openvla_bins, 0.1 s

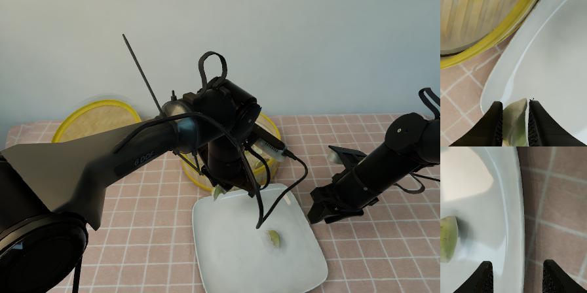R 196 135 532, -39 66 64, 90 13 42, 31. L 5 74 537, -6 56 83, 74 58 -34, 15. Camera 547, -3 -69 -72

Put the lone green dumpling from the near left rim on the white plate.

128 128 128 128 128 128 81 131 136 121 124 116 109 0
